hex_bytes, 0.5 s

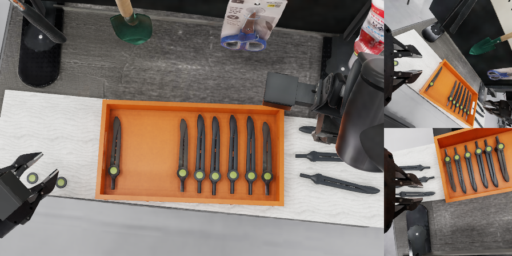R 230 881 190, 0 100 0, 23 0 97, 26. L -244 827 106, 40 68 61, 65 26 -71, 30. Camera 950, 0 98 21, 100 0 0

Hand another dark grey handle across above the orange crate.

7C78358258007E87D7C35800800800800800800B51
